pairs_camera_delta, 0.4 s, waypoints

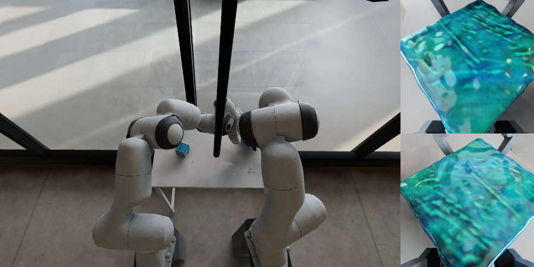R 339 15 1218, -44 37 81, 19 -85 49, 40. L 231 -6 1236, 48 51 71, -18 85 -49, 38. Camera 1132, -3 -51 -86

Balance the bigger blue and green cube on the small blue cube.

R: position x=-20 y=-15 z=-25 rotation rx=-0.3 ry=+0.5 rz=-0.2 grip=+1 | L: position x=-7 y=-8 z=-31 rotation rx=-0.2 ry=+0.6 rz=+0.1 grip=+2
